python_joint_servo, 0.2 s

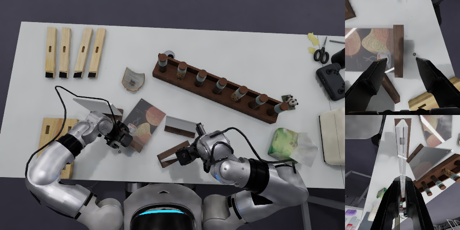R joints -135 -73 87 -32 43 50 91, 182 -103 267, 4 2 -100, 91 41 5, 6. L joints -94 72 -112 -8 -31 -6 -65, 222 146 87, -22 -23 -95, -84 54 6, 55. Camera 155 2 849, 20 -5 -98, -2 -100 5
right.servo_j([-2.352, -1.282, 1.512, -0.554, 0.758, 0.873, 1.586])
right.gripper.move(0.006)
left.servo_j([-1.647, 1.263, -1.950, -0.133, -0.542, -0.104, -1.131])
left.gripper.move(0.055)

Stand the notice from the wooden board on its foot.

right.servo_j([-2.509, -1.358, 1.844, -0.578, 0.700, 0.877, 1.604])
right.gripper.move(0.000)
left.servo_j([-1.632, 1.264, -1.912, -0.122, -0.528, -0.097, -1.145])
left.gripper.move(0.056)
